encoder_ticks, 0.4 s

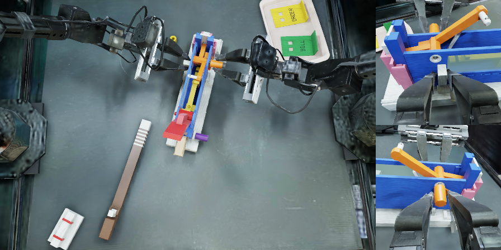R joints -18 -2 60 2 -42 -11, 131 -73 125, 31 90 -29, 95 -28 16, 16. L joints 37 18 34 71 -53 -34, 148 5 100, -25 -91 -33, -96 29 -6, 11. Camera -199 8 874, 24 0 -97, -4 -100 -1
1845,2026,2727,2075,1575,1924,16,2470,2254,2433,2857,1445,1664,11

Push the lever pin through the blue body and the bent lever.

1844,2033,2720,2073,1577,1927,0,2471,2254,2433,2858,1445,1664,0
